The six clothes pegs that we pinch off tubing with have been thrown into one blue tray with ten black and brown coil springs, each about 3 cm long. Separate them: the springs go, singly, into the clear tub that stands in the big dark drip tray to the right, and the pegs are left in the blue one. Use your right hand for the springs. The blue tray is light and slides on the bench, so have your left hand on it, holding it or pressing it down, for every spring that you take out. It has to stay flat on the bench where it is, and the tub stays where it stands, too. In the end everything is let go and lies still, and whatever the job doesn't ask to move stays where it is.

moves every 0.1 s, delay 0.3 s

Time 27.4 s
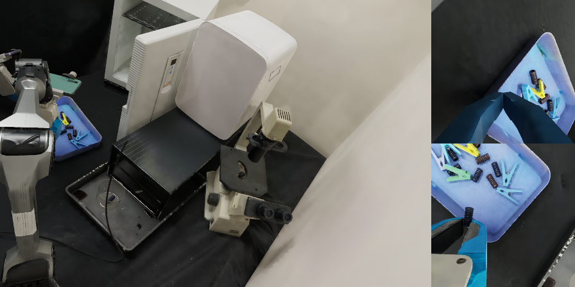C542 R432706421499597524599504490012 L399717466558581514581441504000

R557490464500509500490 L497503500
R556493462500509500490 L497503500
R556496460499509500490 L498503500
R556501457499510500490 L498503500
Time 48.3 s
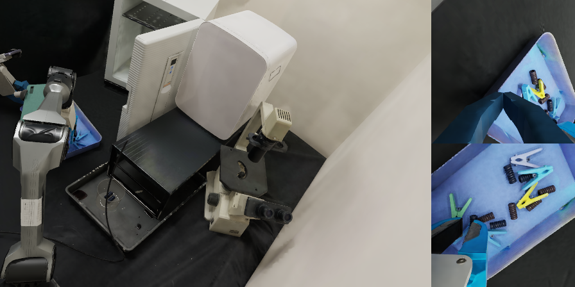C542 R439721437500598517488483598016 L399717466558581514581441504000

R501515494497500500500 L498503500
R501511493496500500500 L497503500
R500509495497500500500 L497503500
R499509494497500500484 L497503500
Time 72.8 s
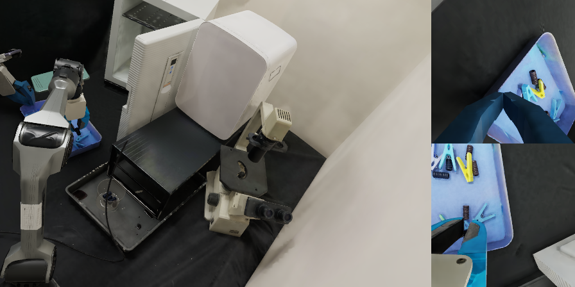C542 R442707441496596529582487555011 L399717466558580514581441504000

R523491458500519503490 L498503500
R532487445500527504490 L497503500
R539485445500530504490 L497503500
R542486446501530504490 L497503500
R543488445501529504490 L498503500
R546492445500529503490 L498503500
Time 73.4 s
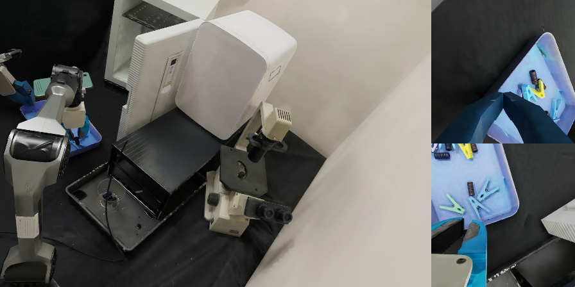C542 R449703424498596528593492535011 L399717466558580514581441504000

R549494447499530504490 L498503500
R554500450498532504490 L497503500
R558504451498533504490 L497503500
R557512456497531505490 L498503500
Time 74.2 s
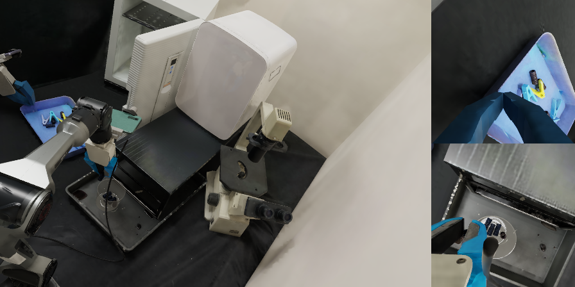C542 R483700391508597524595500468011 L399717466558580514581441504000

R499539497495502503490 L497503500
R500525499499501501514 L498503500
R501515501500501501507 L498503500
R501508501 L498503500
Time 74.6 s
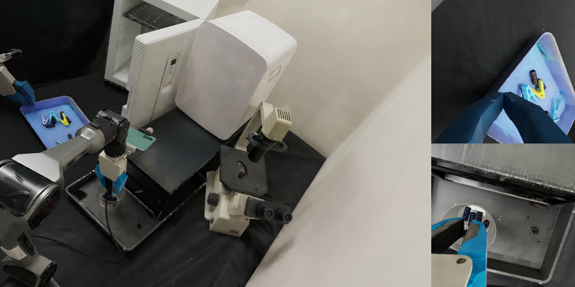C542 R487710387505599514592501461011 L399717466558580514581441504000

R502507501 L497503500
R501507500 L497503500
R501507500 L498503500
R501506499 L498503500
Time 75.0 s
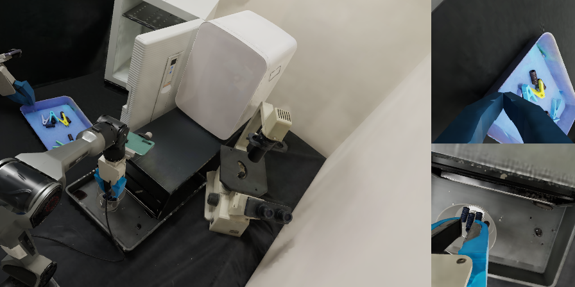C542 R487712387505599515592501461018 L399717466558580514581441504000

R500489498500501500500 L498503500
R499471497502500499500 L497503500
R491458504506496497500 L497503500
R484450513511491494500 L497503500
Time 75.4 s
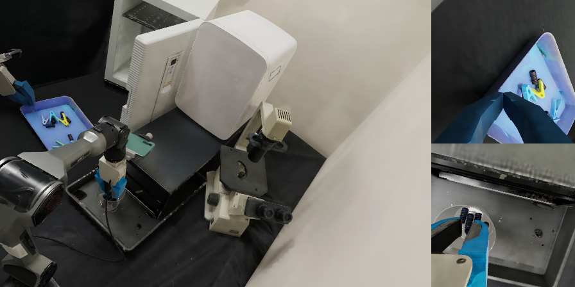C542 R487713387505599515592501460018 L399717466558580514581441504000

R467462526509481494500 L498503500
R454475534506473494500 L498503500
R449487540502468494500 L498503500
R449495543501466493500 L497503500
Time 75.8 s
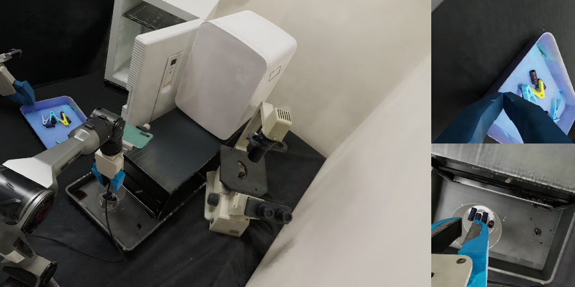C542 R482702390506597523595501468018 L399717466558580514581441504000

R453503547500466493500 L497503500
R456507551501467493500 L497503500
R459510556502468493500 L498503500
R460512558503469494500 L498503500
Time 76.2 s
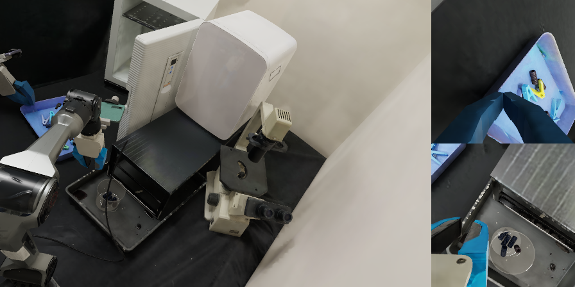C542 R464701403502597525600496505018 L399717466558580514581441504000

R460513559503468495500 L498503500
R460514559502467495500 L497503500
R465511549502472496500 L497503500
R472507538502478497500 L498503500
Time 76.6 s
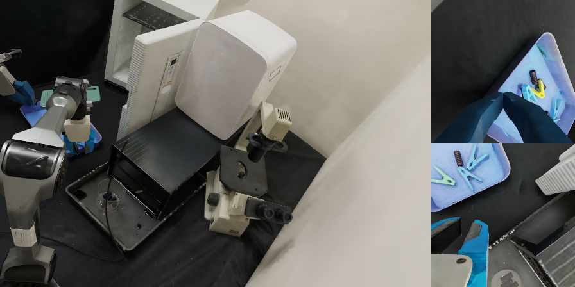C542 R452707420500597525591490540018 L399717466558580514581441504000

R483501521502487498500 L498503500
R491496510502494499500 L498503500
R495494504 L497503500
R496493503 L497503500
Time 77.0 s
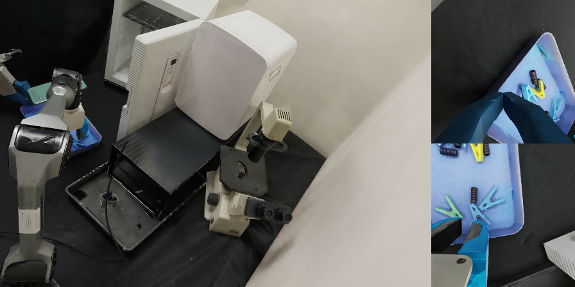C542 R443713434496597525578487562018 L399717466558580514581441504000

R496493503 L497503500
R496493503 L498503500
R497494502 L498503500
R498496501 L498503500
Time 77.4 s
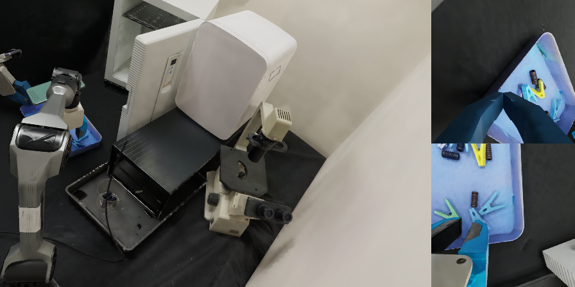C542 R443713434496597525577487562018 L399717466558580514581441504000

R500498500 L497503500
L497503500
L498503500
L498503500
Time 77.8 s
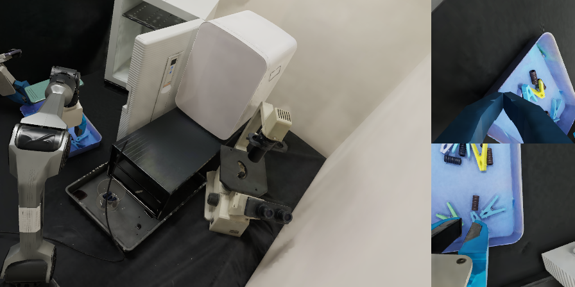C542 R441712435496596526576486563018 L399717466558580514581441504000

L498503500
L497503500
R495502509498501500506 L497503500
R490506517496503500506 L497503500
R486511523496504501500 L498503500
R486516522496505501500 L498503500
R490520516496504500500 L498503500
R493522512496503499500 L497503500
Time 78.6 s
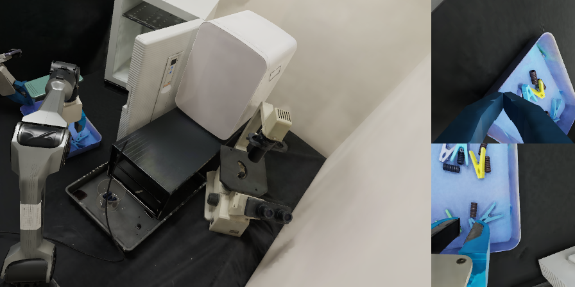C542 R439711441495597525577488562023 L399717466558580514581441504000

R497521505497502499500 L497503500
R500518501 L498503500
R501516499 L498503500
R501516500498501499500 L498503500
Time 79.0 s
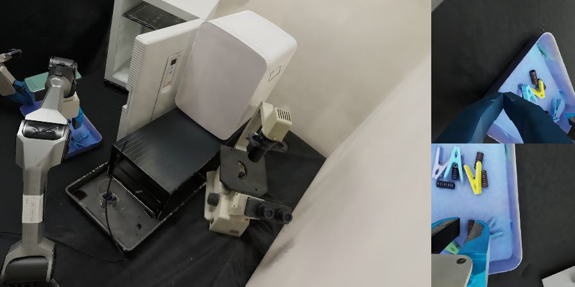C542 R435717446496597522579490561023 L399717466558580514581441504000

R502519500 L497503500
R501521499 L497503500
R501521499 L497503500
R501523498 L498503500
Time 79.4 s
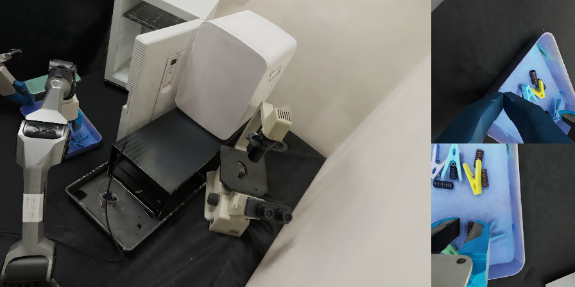C542 R435720445496598520579490561023 L399717466558580514581441504000

R501519498 L498503500
R501512499 L498503500
R501507500 L497503500
R501506500 L497503500
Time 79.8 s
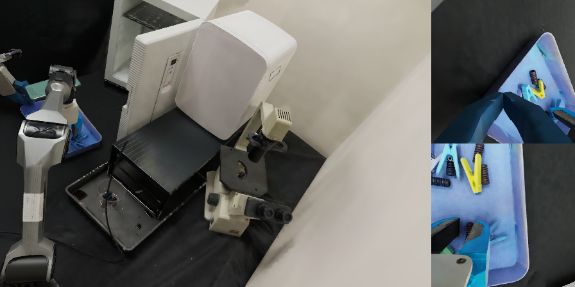C542 R435725445496598520579491561023 L399717466558580514581441504000

R501506499499501500477 L497503500
R501506499499501500477 L498503500
R501505499499501500490 L498503500
R501505499499501500490 L498503500
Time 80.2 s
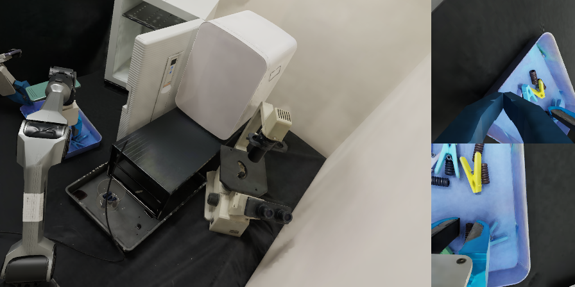C542 R435725445496598520579490561011 L399717466558580514581441504000

R501505499500501500490 L497503500
R501491500500499500490 L497503500
R501477500501497499490 L498503500
R503465493502497498490 L498503500
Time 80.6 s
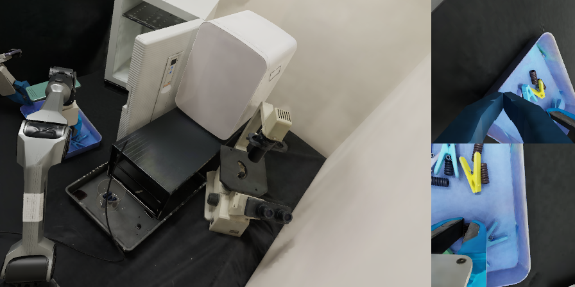C542 R435725445496598520579490560011 L399717466558580514581441504000

R506455487503496497490 L497503500
R512451475505497495490 L497503500
R517453463506498493490 L498503500
R513468472504499495490 L498503500
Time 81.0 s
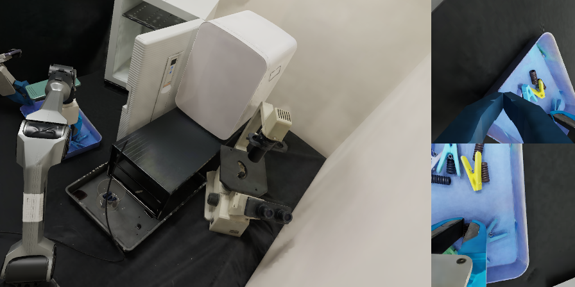C542 R436720444498598521579489561011 L399717466558580514581441504000

R506481489503499498490 L497503500
R501488500 L497503500
R500491501 L498503500
R500491501 L498503499
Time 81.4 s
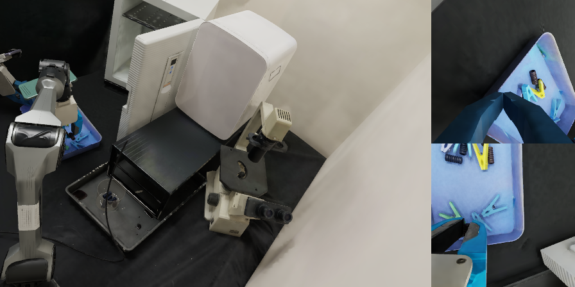C542 R440709434503597524576483562011 L399717466558580514581441504000

R499491501 L498503500
R499492501 L497503500
R499494501 L497503500
R500497500 L497503500
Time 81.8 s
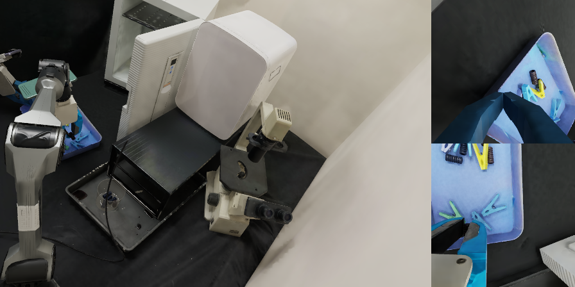C542 R440709434503597524576482562011 L399717466558580514581441504000

L498503500
L498503500
L498503500
L497503500
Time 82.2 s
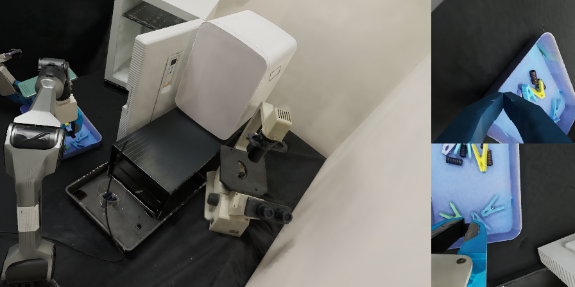C542 R440707435502597525576482562011 L399717466558580514581441504000

L497503500
R513495481501511502490 L497503500
R527490463501522504490 L498503500
R538486451501530506490 L498503500
R545484450502533506490 L498503500
R548486450502532506490 L498503500
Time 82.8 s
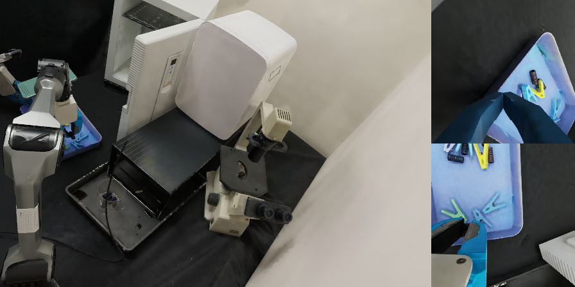C542 R442706428502597525581483556011 L399717466558580514581441504000

R548488450502532506490 L497503500
R550492452502533507490 L497503500
R551494453502534507490 L497503500
R553499456501535507490 L498503500
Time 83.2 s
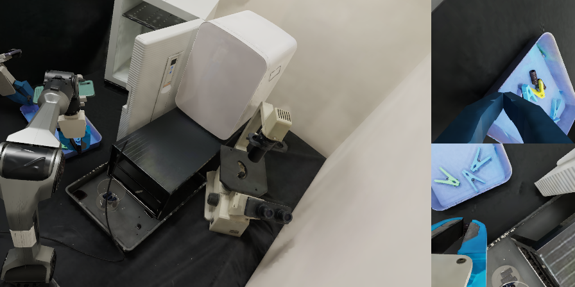C542 R457700411505597525596489524011 L399717466558580514581441504000

R554503459501535508490 L498503499
R551512462498533508490 L498503500
R547519465496530509490 L497503500
R528530477493519508490 L497503500
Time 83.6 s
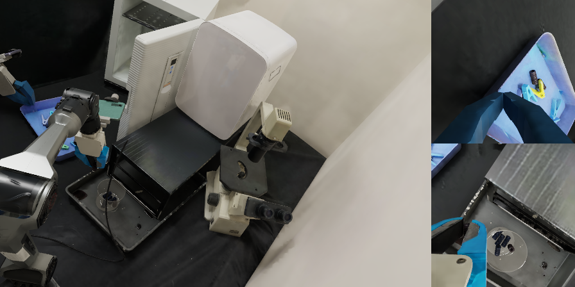C542 R475698397508596526599495486011 L399717466558580514581441504000

R512538487490510507490 L498503500
R501540495492503505490 L498503500
R498537497495501503490 L497503500
R499524498498501501514 L497503500
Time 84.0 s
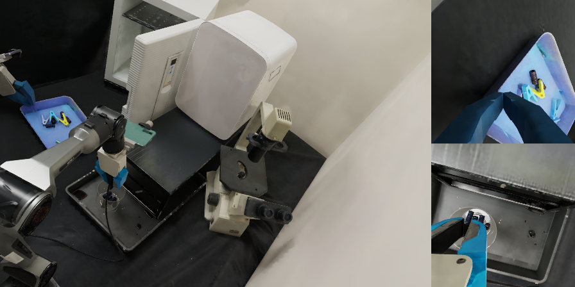C542 R488704388507598518592500462011 L399717466558580514581441504000

R500514499499501501507 L498503500
R500508500 L498503500
R500506500 L498503500
R500506499 L497503500
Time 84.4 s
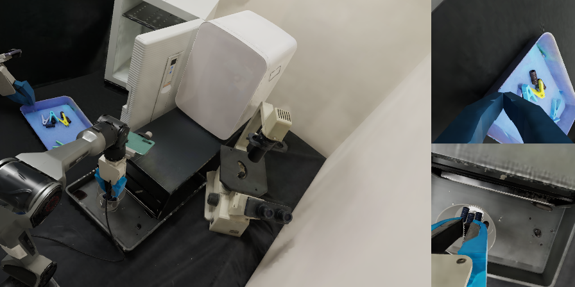C542 R487712387505599515592501462020 L399717466558580514581441504000

R500506498 L497503500
R500505498 L497503500
R500488498500502500500 L498503500
R499471497502501499500 L498503500
